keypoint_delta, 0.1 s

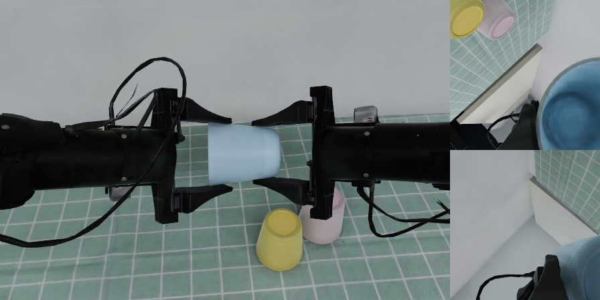R 38 338 305, -84 39 38, -1 69 -72, 60. L -19 332 300, 82 42 39, 1 -69 72, 73. Camera 575, -2 74 68, 100 3 0

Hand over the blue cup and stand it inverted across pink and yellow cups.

R497500501500506494501496504 L500500501502504493501494502
